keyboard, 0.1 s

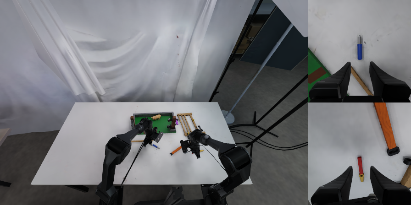R 273 909 361, 17 99 2, -13 0 99, 33. L -19 909 420, 15 99 -9, -52 0 -85, 36. Camera 967, 0 75 66, 100 1 0

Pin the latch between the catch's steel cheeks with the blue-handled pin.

L> d1 f8
